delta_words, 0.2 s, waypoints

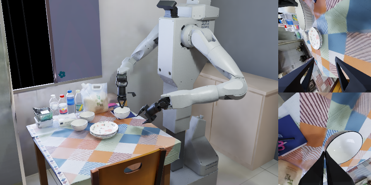R -126 769 1805, 1 98 -20, 4 -20 -98, 4. L 9 759 1570, -70 67 24, 64 74 -22, 59. Base. Camera 911, 0 34 94, 100 0 0

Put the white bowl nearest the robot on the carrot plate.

R left 28 up 3 near 19 tipaway 0 close 4 L right 0 open 1
